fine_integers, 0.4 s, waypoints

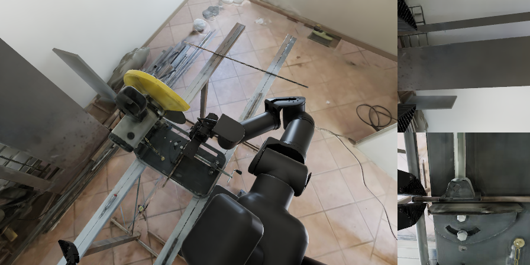R 332 -296 75, 27 0 -96, 96 1 27, 9. L 482 325 292, 93 -27 -24, -29 -96 -1, 101. Camera 134 -17 1025, 19 -31 -93, -85 -53 0
33218,-29572,7501,20578,20860,2880,943,48240,32454,29213,23226,-3496,18232,10145

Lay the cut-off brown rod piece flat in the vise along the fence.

33242,-29401,7608,20607,20881,2906,2176,48201,32370,29145,23215,-3487,18212,3620
